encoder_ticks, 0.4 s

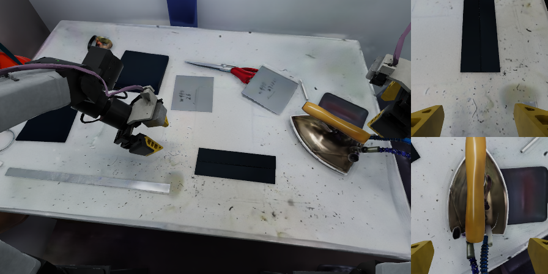R joints -18 97 93 -75 -17 -72, 340 -372 201, 26 22 -94, 82 -57 9, 79. L joints -15 104 74 -51 47 77, 313 103 124, -8 -73 -67, -99 10 1, 60. Camera 51 -10 600, 48 1 -88, 2 -100 0
1843,3149,3103,1191,1858,1224,79,1879,3231,2889,1470,2583,2920,60

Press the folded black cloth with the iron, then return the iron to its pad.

1843,3144,3111,1183,1859,1223,80,1879,3231,2889,1470,2583,2920,60
